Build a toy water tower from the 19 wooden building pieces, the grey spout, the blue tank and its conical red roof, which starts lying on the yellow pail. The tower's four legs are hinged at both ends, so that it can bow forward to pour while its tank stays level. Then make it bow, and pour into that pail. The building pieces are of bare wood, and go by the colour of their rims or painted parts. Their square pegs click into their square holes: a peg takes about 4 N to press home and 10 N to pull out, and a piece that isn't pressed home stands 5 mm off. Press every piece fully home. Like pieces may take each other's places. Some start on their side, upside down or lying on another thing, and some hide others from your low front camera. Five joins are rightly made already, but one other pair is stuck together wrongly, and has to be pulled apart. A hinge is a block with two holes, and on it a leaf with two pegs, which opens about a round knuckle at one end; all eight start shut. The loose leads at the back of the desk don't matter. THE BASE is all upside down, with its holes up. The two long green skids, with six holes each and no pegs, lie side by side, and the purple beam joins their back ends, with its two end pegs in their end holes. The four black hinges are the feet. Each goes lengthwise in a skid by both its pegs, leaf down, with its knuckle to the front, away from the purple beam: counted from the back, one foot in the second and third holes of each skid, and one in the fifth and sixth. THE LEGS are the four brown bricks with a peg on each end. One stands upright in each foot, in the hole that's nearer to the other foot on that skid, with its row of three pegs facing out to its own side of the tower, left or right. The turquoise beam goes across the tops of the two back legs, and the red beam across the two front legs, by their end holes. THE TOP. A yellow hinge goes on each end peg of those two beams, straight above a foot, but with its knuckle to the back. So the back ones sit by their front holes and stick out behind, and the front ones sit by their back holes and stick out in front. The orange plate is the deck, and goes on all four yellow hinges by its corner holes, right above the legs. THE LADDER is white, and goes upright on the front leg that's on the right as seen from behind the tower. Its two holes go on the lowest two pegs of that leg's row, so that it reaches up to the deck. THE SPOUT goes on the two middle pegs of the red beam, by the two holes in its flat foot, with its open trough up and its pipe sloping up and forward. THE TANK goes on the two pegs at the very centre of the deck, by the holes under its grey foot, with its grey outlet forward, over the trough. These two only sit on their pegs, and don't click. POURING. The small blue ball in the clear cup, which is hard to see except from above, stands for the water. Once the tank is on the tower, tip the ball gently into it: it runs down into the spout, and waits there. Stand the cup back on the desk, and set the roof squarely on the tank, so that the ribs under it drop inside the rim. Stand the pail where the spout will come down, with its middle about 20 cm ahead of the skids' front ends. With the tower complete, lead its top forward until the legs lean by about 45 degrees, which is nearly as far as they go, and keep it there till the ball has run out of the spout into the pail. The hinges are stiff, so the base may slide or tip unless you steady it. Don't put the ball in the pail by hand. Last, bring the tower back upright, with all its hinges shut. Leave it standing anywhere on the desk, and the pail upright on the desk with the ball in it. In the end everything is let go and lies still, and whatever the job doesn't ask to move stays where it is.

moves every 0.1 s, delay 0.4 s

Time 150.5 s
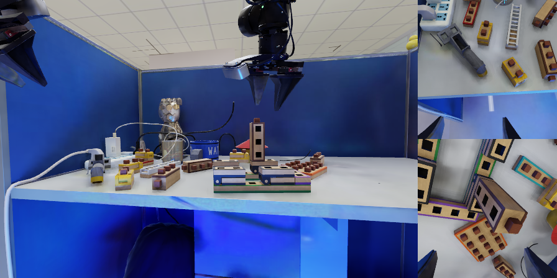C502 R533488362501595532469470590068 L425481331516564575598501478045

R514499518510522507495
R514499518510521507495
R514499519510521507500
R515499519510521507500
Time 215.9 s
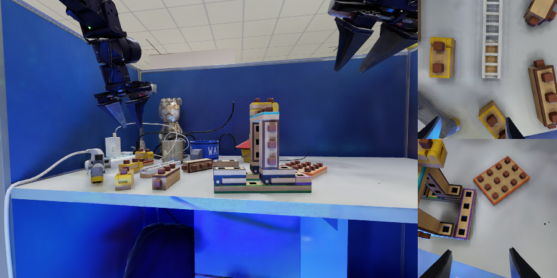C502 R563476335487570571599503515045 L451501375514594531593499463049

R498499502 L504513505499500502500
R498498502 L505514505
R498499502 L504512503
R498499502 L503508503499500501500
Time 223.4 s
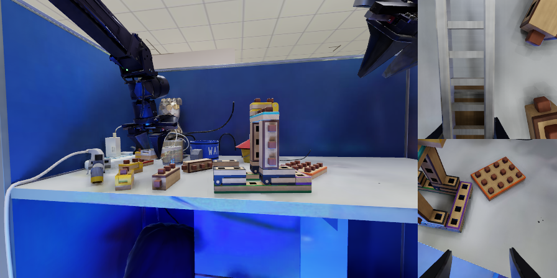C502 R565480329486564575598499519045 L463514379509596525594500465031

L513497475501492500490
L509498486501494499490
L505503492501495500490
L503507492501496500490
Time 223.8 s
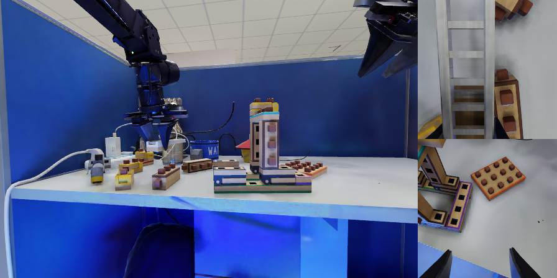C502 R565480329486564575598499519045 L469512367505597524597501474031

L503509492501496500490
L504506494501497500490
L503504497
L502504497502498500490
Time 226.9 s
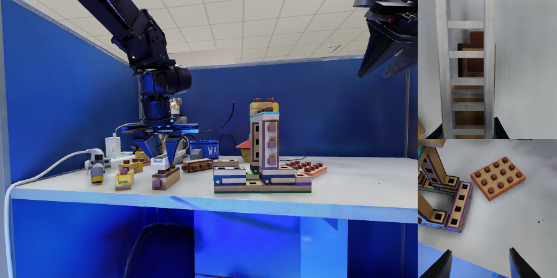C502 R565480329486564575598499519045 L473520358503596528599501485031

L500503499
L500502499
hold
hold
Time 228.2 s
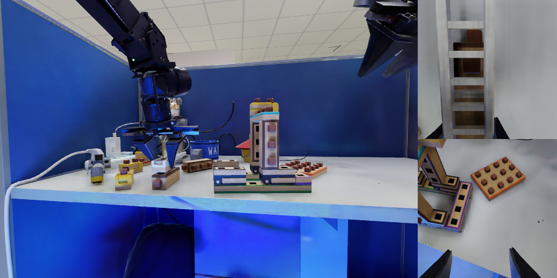C502 R565480329486564575598499519045 L473522358504596527599500485031

L495515491495500503490
L495516490495500503490
L494518488494500503490
L493520486493500504490
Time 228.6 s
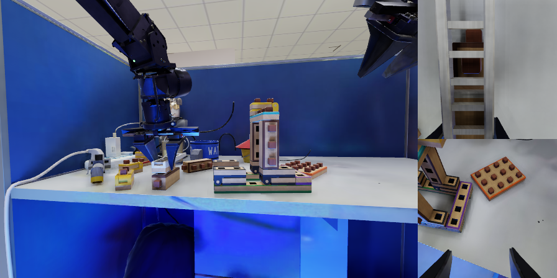C502 R565480329486564575598499519045 L473522358504596527599500485031

L491522483491500504490
L490525480490500505490
L490525480490500505490
L491523481490500505490
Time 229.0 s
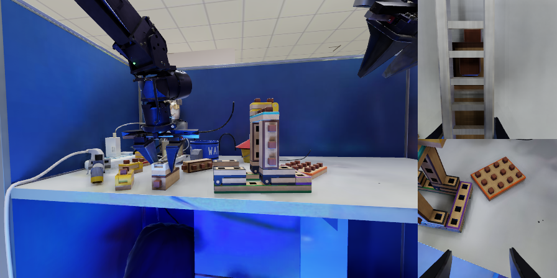C502 R565480329486564575598499519045 L473523358503596526599501485031

L494516487493500503490
L497509494497500501490
L498505497498500501490
L500501500500500500490
hold
L500502499
L500502499
L499503499
L499502499
L500502499
L500503499
L499502499
R493482501500494498500 L500492500501500499490
R486464501501488495500 L501481501502499499490
R481460500501483493500 L509473504504502492490
R479470497500481493500 L517467509508506486490
R479477496499480492500 L523469511510509482490
R478478496500480492500 L523474512511510483490
R478479496501480492500 L523475511512511483490
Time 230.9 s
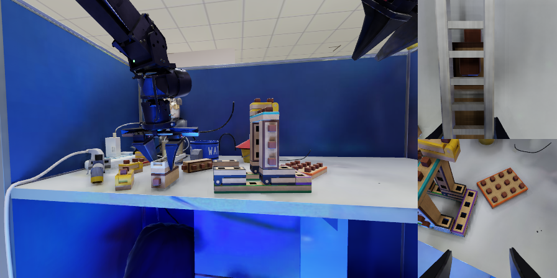C502 R561468330480563575595494530045 L474519358505596527599499485031

R478480495501480493500 L523473511514511483490
R479481495502480493500 L522470510515512483490
R479482494502480493500 L521468509515512484490
R478483493503480493500 L520467507516513484490
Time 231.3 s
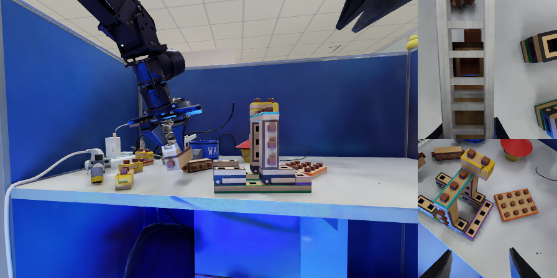C502 R554460330470565570585486550045 L480512360526590535595483475031

R478484493503480493500 L519466505517513485490
R479484492503480494505 L518465503517513485490
R479485492503480494505 L517463502518513486490
R478486491504480494500 L515463499518513487490
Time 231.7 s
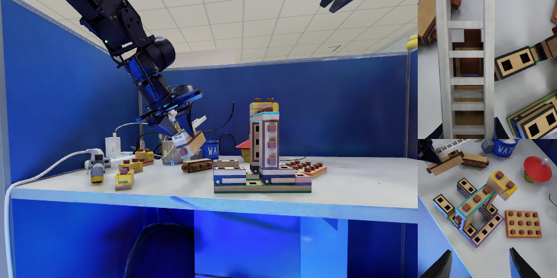C502 R544452329457566562566476571045 L487503363549576544585469458031

R478487491504480495500 L513462497519513487490
R479487490504480495500 L511462495520513488490
R478488490504479495500 L510462493521513488490
R478489489505479496500 L509462490521513489490
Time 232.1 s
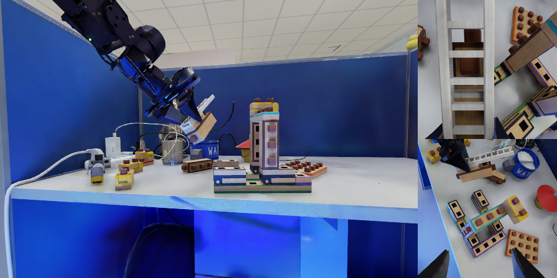C502 R536445327448566554545467583049 L492494363566558547573466441031

R478491489505480496500 L508462488521513489490
R477492489505480496500 L506462486522513490490
R476493489505480496500 L505463484522513491490
R471500491504480497500 L504465481523512491490
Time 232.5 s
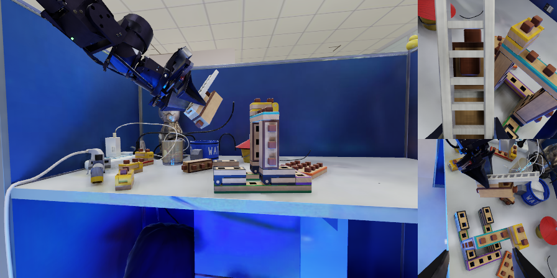C502 R528439325439566544520459589049 L494485361579539547559471425031

R466505494504481497500 L503466479523512492490
R478504497503488498500 L501467478523512492490
R492500499502495500500 L500468477524511493490
R500498499 L499471475524511493490
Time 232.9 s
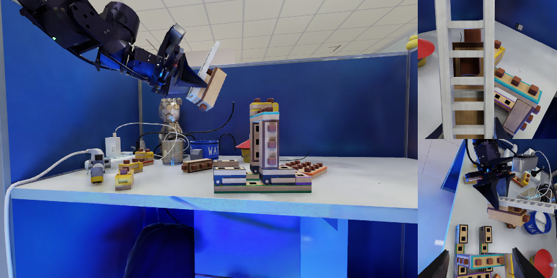C502 R518437321432566533495452588049 L496475355589521542545484412031

R500498499 L499472474524510494490
R500498498 L499474472524510494490
R500499498 L498476471524510494490
R500499498 L498479472523509495490
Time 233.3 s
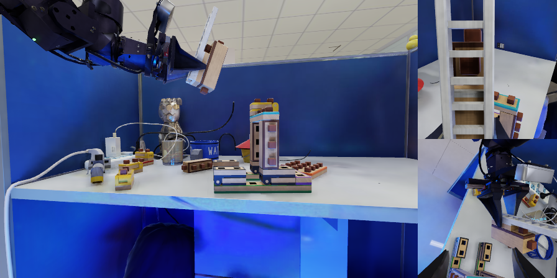C502 R512438321430566526485450585049 L496467348594505533533503406031

R500499498 L498482475520508496490
R500499498 L499485480517506496490
R500499498 L499489488511503497490
R500499497 L502491490509502497490
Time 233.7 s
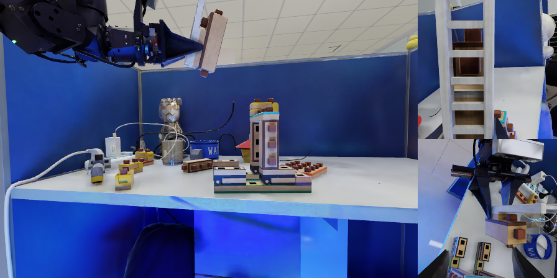C502 R512438321430566527485450585049 L495461339597492521522525406031

R500500498 L504492490509503498490
L505492489509503498490
L504493491508502498490
L504494491508502498490
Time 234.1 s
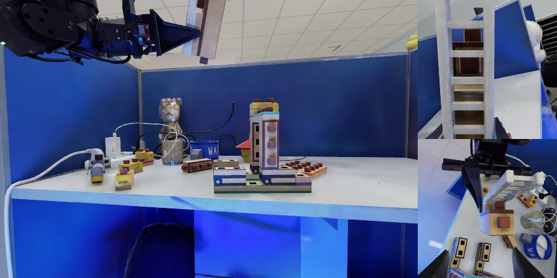C502 R512438321430566526485450585049 L495459334598487515519536409031

L504494492508502498490
L504495492508502498490
L502496494506502498490
L501496497504501499490
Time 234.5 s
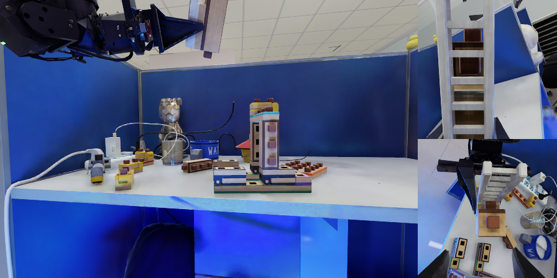C502 R512438320430566526485450585049 L496457331598485511516543411031

L500496498
L500496498
L500496499
L500496499
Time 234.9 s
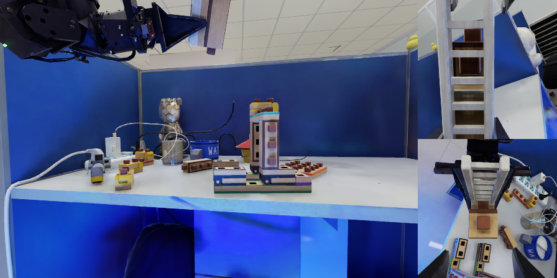C502 R512438320429566526484450585049 L497457329598483508515548413031

L500496498
L500496498
L500496499
L500496499
L500496498
L500496498
L500496498
L500496498
L500496499
L500496499
L500497499
L500497499
L500497499
L500497499
L500497499
L500497499
L500498500
hold
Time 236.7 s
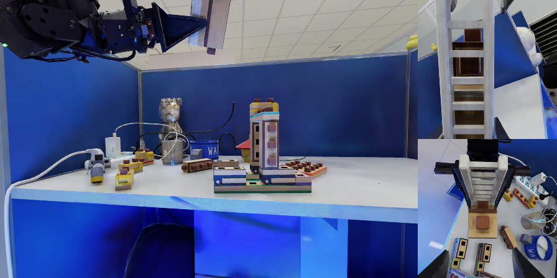C502 R512438320429566526484450585049 L497457329598483508515548414031

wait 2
R493507503500501499500
R487512506
R487512510
R489510511500503500500
R491508509
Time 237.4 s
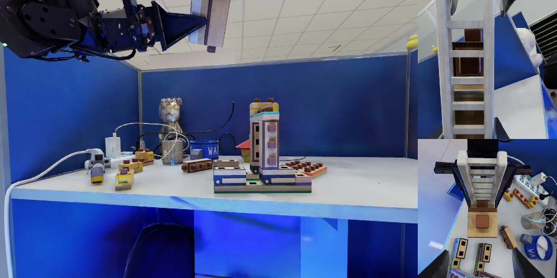C502 R512438320430566526484450585049 L497456329598483508515549414031

R492507508
R494505507
R495504507
R495504506
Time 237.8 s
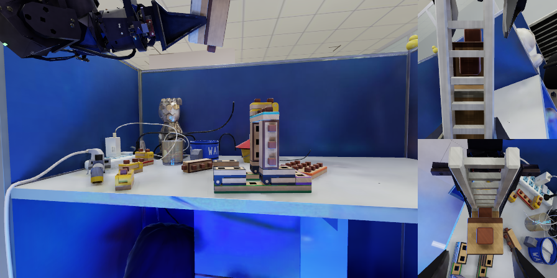C502 R507444322430567525484452586049 L497456329598483508515549414031

R495504506
R495504507
R496504506
R498502505
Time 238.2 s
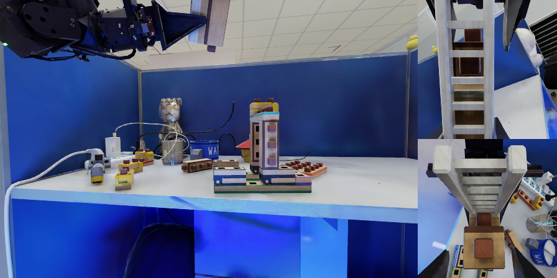C502 R505445323430567525485452586049 L497456329598483508515549414031

R499500504
R500499504501502499468
R500500504501502499468
R500500504501502499481
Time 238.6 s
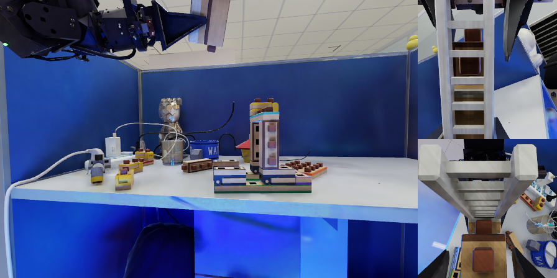C502 R503447324430567525485452586049 L497456329598483508515549414031

R500500503501501499487
R501500503501501499487
R501500503501501499487
R500500503
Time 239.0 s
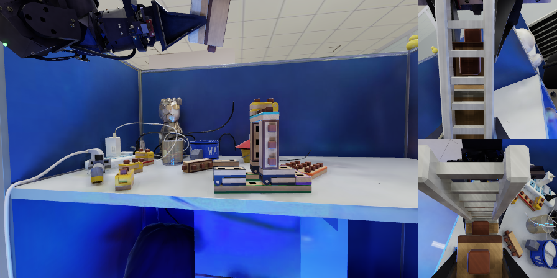C502 R503447324430567526485452586031 L498456328598483507515550414031

R501500503
R501500503
R500500503
R500500503
R501500503
R501500503
R501500503
R501500503
R500500503
R500501502
R501501502
R501501502
R501501502
R501500502
R501500502
R501501502
R501500502
R500500502
R500501502
R501500502
R501500502
R500500502
R500500502
R501500502
R501500502 L500500500499500500515
R500500502 L500500500499500500515
L500500499500501500511
L500501496
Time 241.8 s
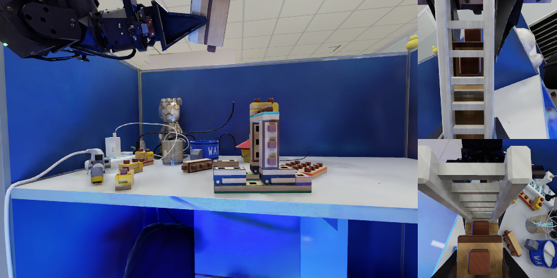C502 R503447324431567526485451586032 L497456329598483507515549414031

L500501495
L500502495
L500502495
L493503494
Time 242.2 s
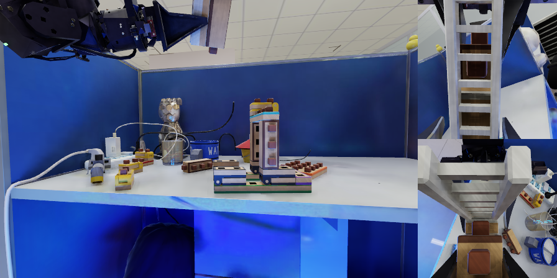C502 R503447325432568527485451586032 L497456330598482510518549414045

L485505494
L473507492501503501500
L466507490501504501500
L465510495498502501500
L467514500494501502500
L475513501494501503500
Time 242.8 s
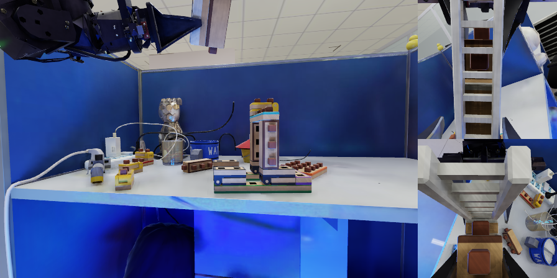C502 R503447325432568527485451586032 L494457330598482511518548414045

R500496506497506501490 L483518506491499503500
R500492512494511501490 L486526512488497503500
R502494512494511500490 L490525511489498502500
R503503512493512499490 L491526513488497502500
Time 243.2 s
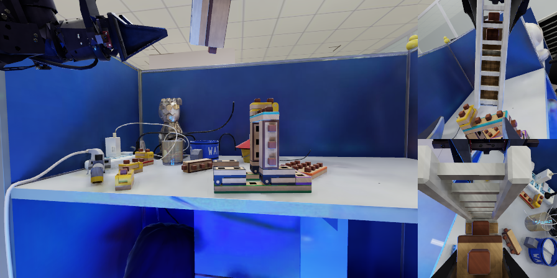C502 R503447325432568527485451586032 L479460333597483516522544413045

R504508515492514498490 L491528516487496502500
R504508514493513498490 L493525512489497502500
R504508513494513499490 L494527512488496502500
R504509514493514500490 L494531513487496502500
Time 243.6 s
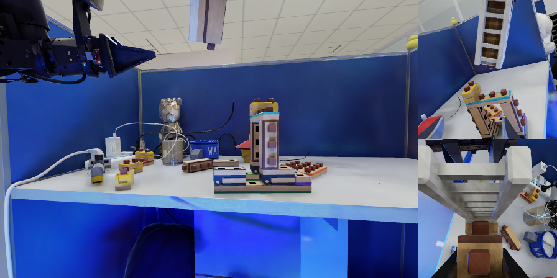C502 R502444328433568530495456589032 L475467338596487524526534410045

R504508514494513500490 L495530511488496502500
R503509515495513500490 L496531511489497502500
R503508516495514500490 L497533511489497502500
R503508516496513500490 L497532511490497501500
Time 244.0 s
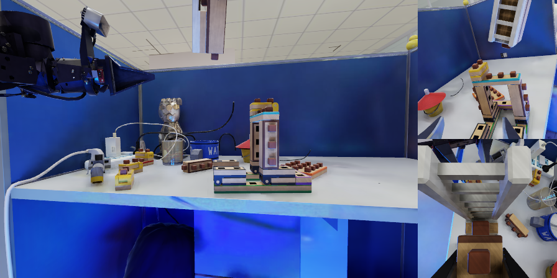C502 R503448334439572534511465593032 L472478345594494534535519408045

R504510515495513500490 L503531510492498501500
R504509515495514500490 L508532510494499502500
R504511515496514500490 L509530509495499502500
R505512518496516500490 L507516502
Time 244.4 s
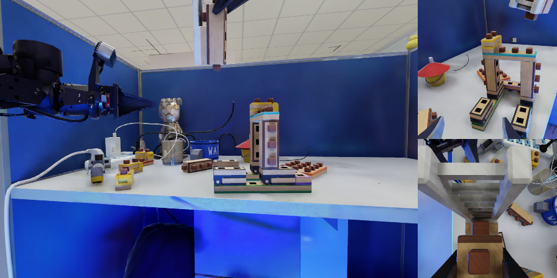C502 R503451338443574537523471593032 L470488351591501541541507409045

R505514520495519501490 L504504497
R506517522494521501490 L503498494502504499500
R507517521494522501490 L502499494501504499500
R508517521495522501490 L502500493500504500500
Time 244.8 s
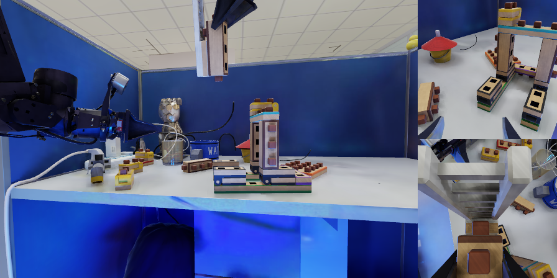C502 R503455343449576540537477590032 L471500356588508547547499412045

R508518521495521501490 L503500493500504500500
R508519520496521501490 L503500493500504500500
R509519520497522501490 L502499493501504499500
R510519520497522501490 L502499493501504499500
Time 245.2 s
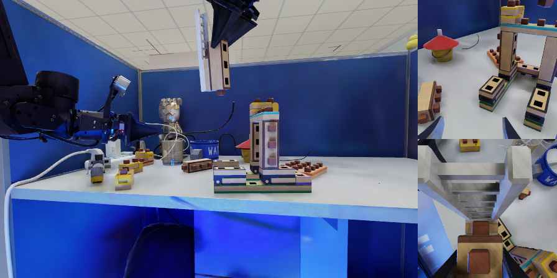C502 R504462351459579546561486578032 L471501357588508548548500412045

R510519520498522502490 L503499493501504500500
R510520518498522502490 L503501493500504500500
R511519518499523502490 L502501493500504500500
R511520518500523502490 L502500493500504500500
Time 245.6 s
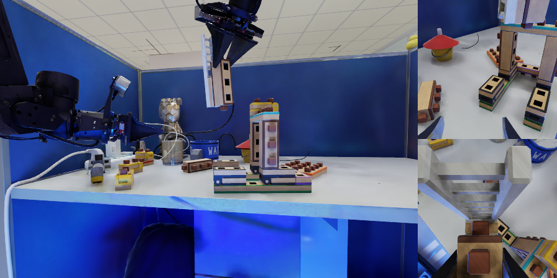C502 R505468357468581549577491564032 L471501357588507548548500412045

R512521518500523502490 L503500493500504500500
R512523517501523502490 L503500493500504500500
R512522516501521501490 L503499493501504500500
R511514512502515500490 L502499493501504499500
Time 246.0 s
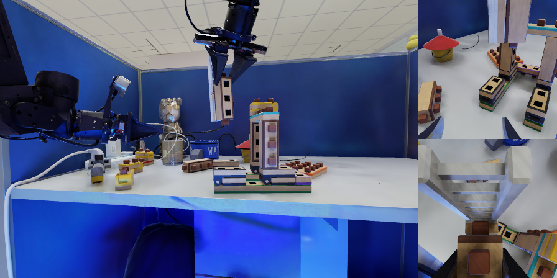C502 R507476363479582553591496542032 L471501357588508548548500412045

R510512508502511500490 L502499493501504499500
R509511506502509499490 L503499493501504500500
R508511506501508499490 L503501493500504500500
R508510506501507498490 L502501493500504500500
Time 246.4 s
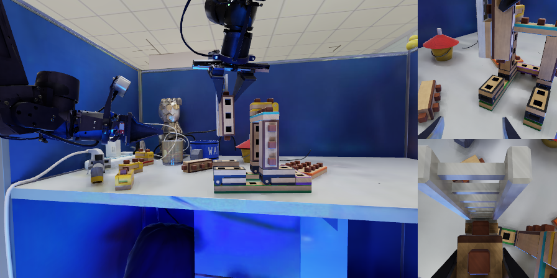C502 R509485368489582556598500519032 L471501357588508548548499412045

R508508505502506498490 L502500493500504500500
R509507504502506498490 L502500493500504500500
R508507504502505498490 L503500493500504500500
R508507504501505498490 L503499493501504500500
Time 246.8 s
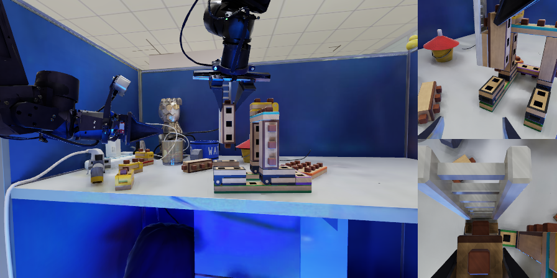C502 R510490370493582557599502510032 L471501357588507548548500412045

R508506504501505498490 L502499493501504500500
R508503503501504497490 L502499493501504500500
R508500502502503497490 L502499493501504499500
R507499502502502497490 L503500493500504499500
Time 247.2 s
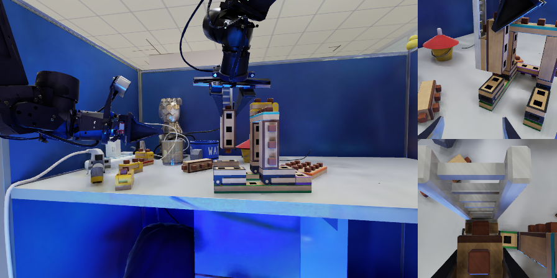C502 R511493370495582557600502506032 L471501357588508548548499412045

R507499502502502497490 L503499493500504500500
R508498502502502497490 L502500493500504500500
R508498502501502497490 L502501493500504500500
R508498502501502497490 L503500493501504500500
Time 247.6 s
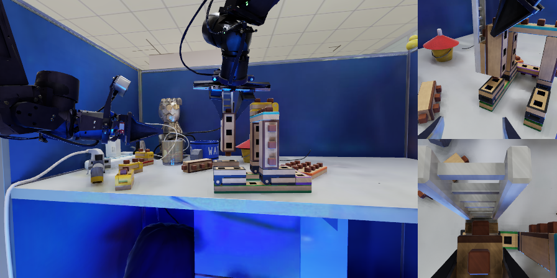C502 R511494371496582557600503504032 L471501357588507548548500412045

R507498501501502497490 L503499493501504500500
R507498501501502497490 L503500493501504499500
R507498501501502497490 L502500493501504499500
R508498501501502497490 L503500493501504500500
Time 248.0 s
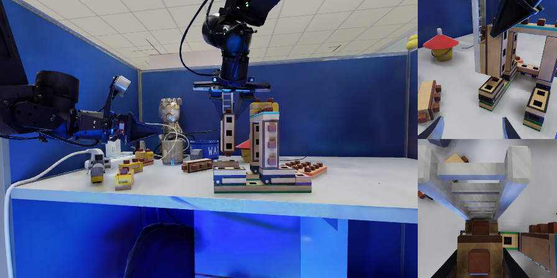C502 R511494371496582558600503504032 L471501357588508548548499412045

R508498501501502497490 L503500493500504500500
R507498501501502497490 L502501493499504500500
R507498501501502497490 L502500493500504500500
R508498501501502497490 L503499493500504500500
R508498501501502497490 L503499493501504500500
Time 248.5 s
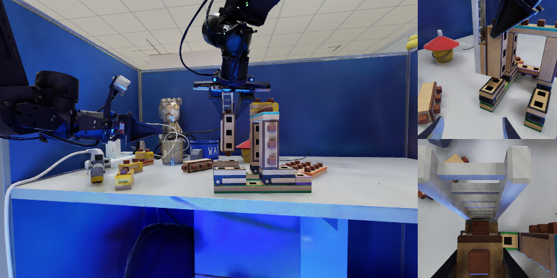C502 R511494371496582558600503504032 L471501357588507548548500412045

R508498501501502497490 L502499493501504500500
R508499501501502497490 L502499493501504499500
R507498501501502497490 L502499493501504499500
R506499501 L503499493501504500500
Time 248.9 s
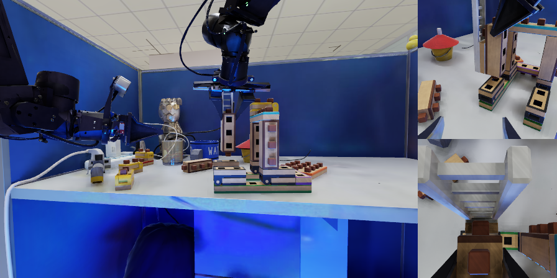C502 R511494371496582558600503504032 L471501357588508548548499412045

R505499500 L503501493500504500500
R505498501 L502501493500504500500
R505498501 L502500493500504500500
R505499501 L502500493500504500500
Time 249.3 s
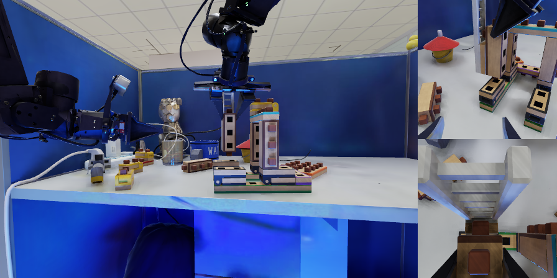C502 R511494371497581558600502503032 L471500357588507548548500412045

R505499501 L503500493500504500500
R505499501 L503499493501504500500
R505499501 L502500493501504500500
R503499500 L502499493501504499500
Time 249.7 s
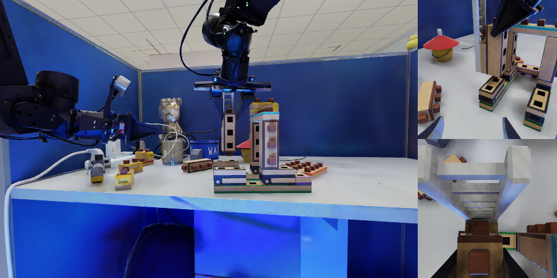C502 R511494371497582558600502503032 L471501357588508548548499412045

R500500500500500500490 L503499493501504499500
R502503500 L503499493501504500500
R503505500500501500490 L502501493500504500500
R501504500 L502501493499504500500
